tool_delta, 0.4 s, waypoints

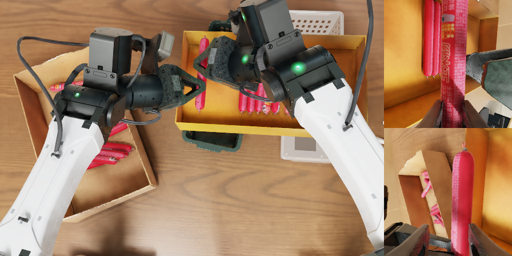R -32 634 254, -68 68 27, 70 71 -5, 34. L -49 652 220, 77 59 23, 61 -79 -2, 16. Camera 875, -9 97 22, 100 9 0

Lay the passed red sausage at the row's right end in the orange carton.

R498510514497500502501 L500500500499500501494
